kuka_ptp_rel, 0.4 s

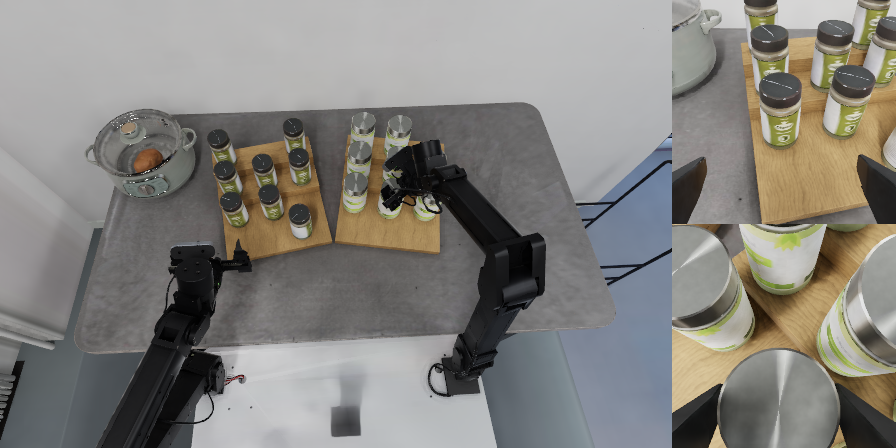R joints 12 102 81 -34 -15 -22, 439 -168 128, 44 35 -83, 62 -79 0, 65. L joints -17 36 29 -18 -15 -8, 271 262 189, 89 -1 -45, -1 -100 1, 88. Camera -97 15 976, 46 -3 -89, -6 -100 0

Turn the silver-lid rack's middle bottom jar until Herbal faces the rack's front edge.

R: PTP_REL {A1 2.02, A2 -1.04, A3 1.28, A4 -1.19, A5 5.98, A6 9.67}
R: GRIP(23.7)
L: GRIP(88.2)
